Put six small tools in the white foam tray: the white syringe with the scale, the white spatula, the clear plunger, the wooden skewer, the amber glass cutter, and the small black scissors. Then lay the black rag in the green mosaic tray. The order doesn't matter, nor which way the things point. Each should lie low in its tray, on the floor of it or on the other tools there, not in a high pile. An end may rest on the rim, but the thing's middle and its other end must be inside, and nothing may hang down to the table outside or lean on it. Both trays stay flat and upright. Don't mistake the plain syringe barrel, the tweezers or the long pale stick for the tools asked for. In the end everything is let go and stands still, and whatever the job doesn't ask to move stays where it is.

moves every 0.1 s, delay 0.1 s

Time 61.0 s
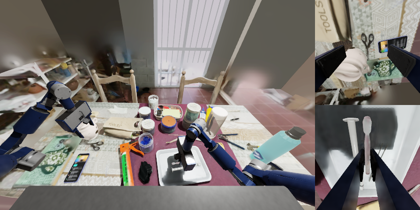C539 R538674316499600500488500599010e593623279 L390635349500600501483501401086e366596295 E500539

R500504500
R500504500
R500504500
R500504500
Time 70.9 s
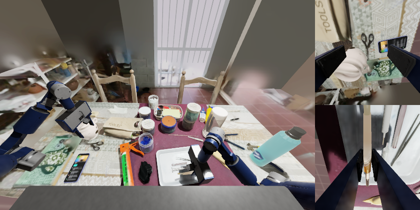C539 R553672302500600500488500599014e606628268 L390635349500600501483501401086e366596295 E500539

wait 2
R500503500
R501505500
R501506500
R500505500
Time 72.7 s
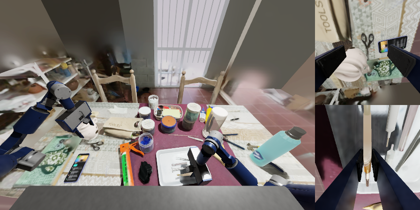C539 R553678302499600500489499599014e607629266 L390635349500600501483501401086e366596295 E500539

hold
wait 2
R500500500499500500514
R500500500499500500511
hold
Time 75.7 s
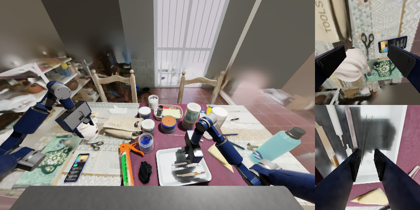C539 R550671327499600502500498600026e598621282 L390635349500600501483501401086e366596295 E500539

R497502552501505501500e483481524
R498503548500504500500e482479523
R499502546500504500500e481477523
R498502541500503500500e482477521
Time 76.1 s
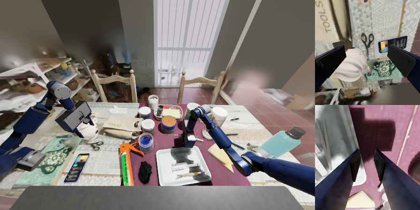C539 R550672349499600503507497600026e591613292 L390635349500600501483501401086e366596295 E500539

R497502535e483476520
R496501529500501500500e484476517
R497501524e484476515
R497502518499500500500e485477513
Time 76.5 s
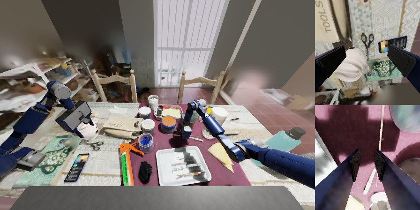C539 R549673364499600502510498600026e584603300 L390635349500600501483501401086e366596295 E500539

R495502513498499500500e486479511
R496501509e488480510
R496500506499499500500e492485507
R497501504e493489505
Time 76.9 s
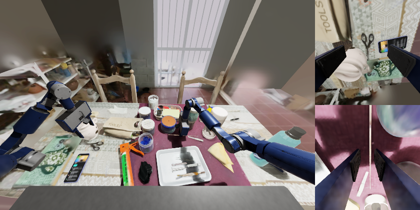C539 R547674369499600500509500600026e579595304 L390635349500600501483501401086e366596295 E500539

R498500502e496494502
Re498497501
hold
hold
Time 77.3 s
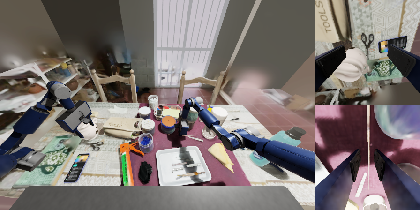C539 R547674370499600500508500600026e577592305 L390635349500600501483501401086e366596295 E500539

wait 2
R500503500500499499494
R500506500500499499494
R500506500
R500505500
R500504500
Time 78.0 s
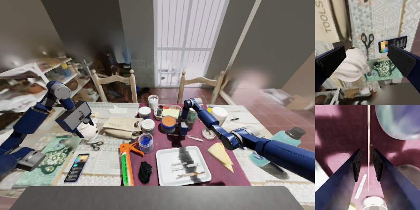C539 R547676370500600500508500600021e577592305 L390635349500600501483501401086e366596295 E500539

R500504500
R500504500
R500504500
R500504500
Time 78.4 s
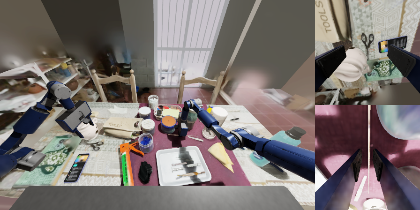C539 R547677370500600500508500600021e577592305 L390635349500600501483501401086e366596295 E500539

R500504500
R500504500
R500504500
R500503501
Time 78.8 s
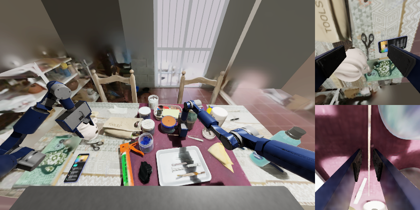C539 R547679370500600500508500600021e576592305 L390635349500600501483501401086e366596295 E500539

R500504501
R500503500
hold
hold
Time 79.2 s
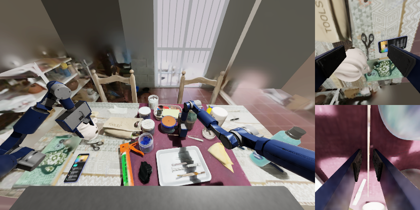C539 R547680370500600500507500600021e576591305 L390635349500600501483501401086e366596295 E500539

hold
hold
R500501500500500500480
R500501500500500501480
hold
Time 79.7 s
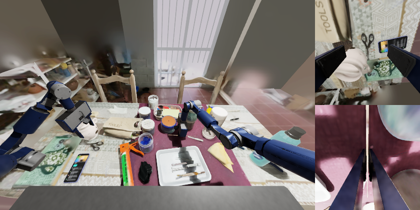C539 R546680370499600500507500600003e576591305 L390635349500600501483501401086e366596295 E500539

hold
hold
hold
R500494500
R499488500
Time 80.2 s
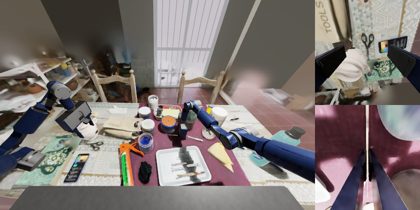C539 R546680370499600500507500600002e576591305 L390635349500600501483501401086e366596295 E500539

R500487500
R500487500
R500487499
R500492500
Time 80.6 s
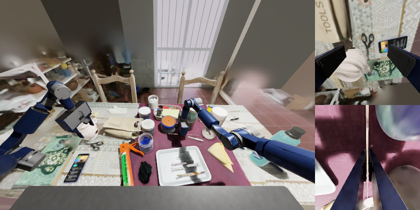C539 R546674370499600500507500600002e577592305 L390635349500600501483501401086e366596295 E500539

R501498500
hold
hold
hold
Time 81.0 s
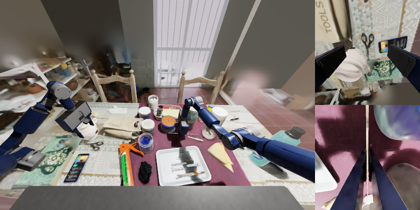C539 R546673370499600500507500600002e577592305 L390635349500600501483501401086e366596295 E500539

hold
R499500499e499500500
R496499496501500499499e501505497
R492498490e503512494
R488498483501498499499e505518491
R483498475502497499499e508522488
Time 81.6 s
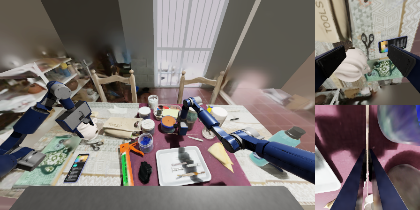C539 R544672367500600501506499600002e578595303 L390635349500600501483501401086e366596295 E500539

R480499466501495500499e509524486
R478501456500493500499e509524485
R477500451499493500499e509523484
R481502447498492500499e508520485
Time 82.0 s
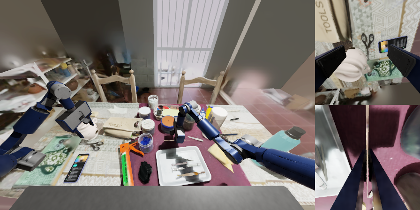C539 R533671349500600502497498600002e582606297 L390635349500600501483501401086e366596295 E500539

R485502451498493501499e509518486
R489501460499494501499e506513489
R493500475499496500499e503508493
R498500491e500502498
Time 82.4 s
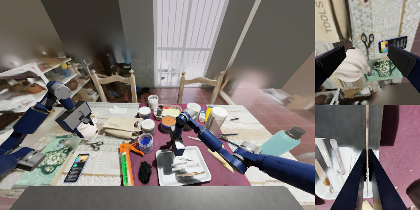C539 R528672333499600500489500599002e585611292 L390635349500600501483501401086e366596295 E500539

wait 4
R500503499
R500505499
R500505501
R500505501
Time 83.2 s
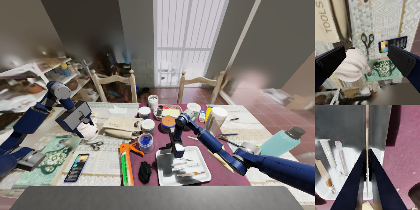C539 R528673331499600500489500599002e585612292 L390635349500600501483501401086e366596295 E500539

R500504500
R500504500
R500504500
R500504500
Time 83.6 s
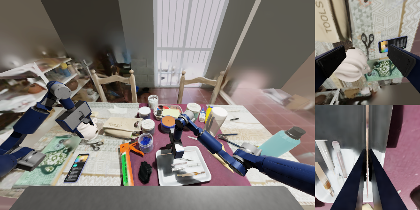C539 R528674331499600500489500599002e585613291 L390635349500600501483501401086e366596295 E500539

R500504500
R500504500
R500504500
R500504500
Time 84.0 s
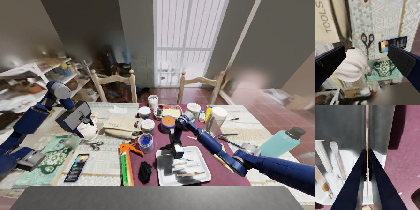C539 R528676331499600500489500599002e585613291 L390635349500600501483501401086e366596295 E500539

R500504500
R500503500
hold
hold
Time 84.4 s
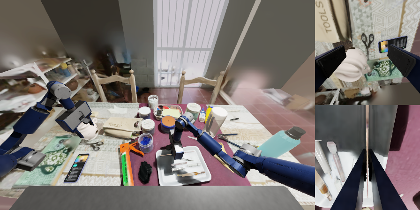C539 R528677331499600500489500599002e585613290 L390635349500600501483501401086e366596295 E500539

hold
hold
R500500500500500500514
R500500500500500500511
hold
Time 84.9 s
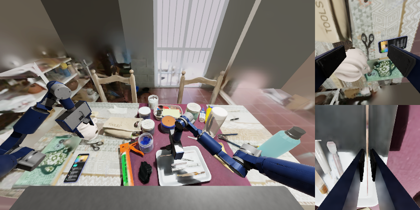C539 R528677331499600500489500599012e585613290 L390635349500600501483501401086e366596295 E500539

hold
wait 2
R500494500
R500488500
R500487500
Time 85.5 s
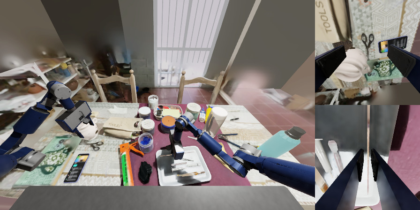C539 R528676331500600499488501599013e585613291 L390635349500600501483501401086e366596295 E500539

R500487500
R500486500
R499487500
R500493500
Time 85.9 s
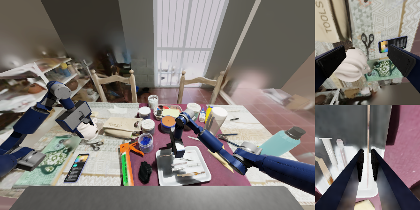C539 R529671331500600499488501599013e585612292 L390635349500600501483501401086e366596295 E500539

R500499500
hold
hold
R512502511500504500500e506499502
R542508538499515500500e519497505
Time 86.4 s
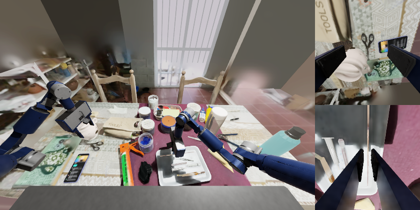C539 R530669333499600499490501600013e588610293 L390635349500600501483501401086e366596294 E500539

R578513562499526499500e532493508
R601510569501532499500e540490509
R599506556501529500500e537489507
R568501534501519501500e524492504
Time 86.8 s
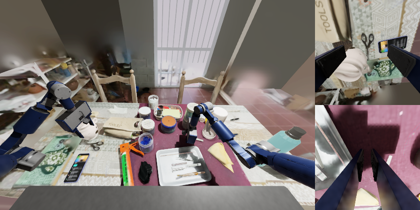C539 R563673356500600499527501596013e597608295 L390635349500600501483501401086e366596295 E500539

R527500512500508500500e510497502
R504500502
hold
hold
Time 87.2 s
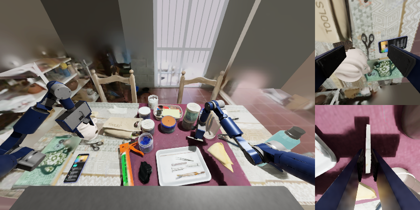C539 R576673362500600500539500592013e603606297 L390635349500600501483501401086e366596295 E500539

hold
R500503500500499500516
R500506500500499500516
R500506500500500500505
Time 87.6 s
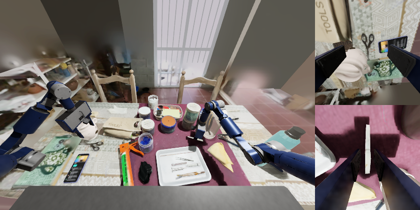C539 R576674362499600500538500592027e603606296 L390635349500600501483501401086e366596295 E500539

R500505500
R500505500
R500505499
R500504499
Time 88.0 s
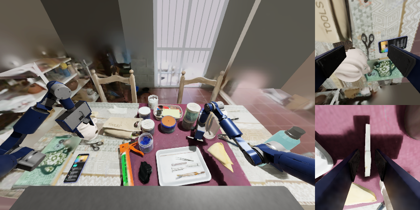C539 R575676362499600500538500592029e603607296 L390635349500600501483501401086e366596295 E500539

R501504500
R500504500500499500500
R500504500
R500504500
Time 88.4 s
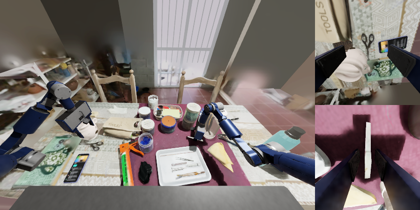C539 R576678362499600500538500593029e603607296 L390635349500600501483501401086e366596295 E500539

R500504500
R500504500
R500504500
R500504500
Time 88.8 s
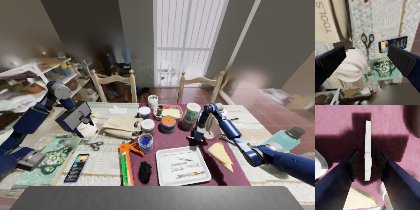C539 R576679362499600500538500593029e602607296 L390635349500600501483501401086e366596295 E500539

hold
hold
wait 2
R500500500500499500479
R500500500500499500479
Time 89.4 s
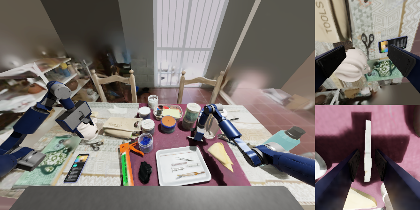C539 R575680362499600500537500593022e602607296 L390635349500600501483501401086e366596295 E500539

R500501500500500500493
hold
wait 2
R500494500
R500488500
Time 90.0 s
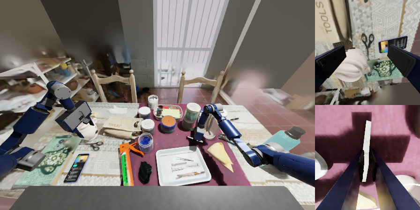C539 R575679362499600500537500593011e602607296 L390635349500600501483501401086e366596295 E500539

R500486500
R500486500
R501486500
R501491500
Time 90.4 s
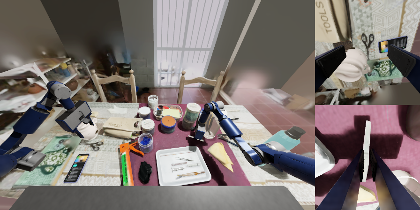C539 R575675361499600500537500593011e603607296 L390635349500600501483501401086e366596295 E500539

R500498500
hold
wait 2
R497499497500498500500e501502499
R489499489501492500500e501506495
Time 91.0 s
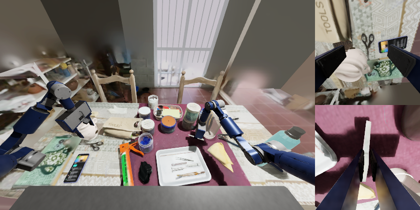C539 R575673361499600500536500593011e603606296 L390635349500600501483501401086e366596295 E500539

R478499477501485499500e502510491
R471499465500480499500e503512488
R467500456500477500500e503514486
R467500450500476500500e503515485
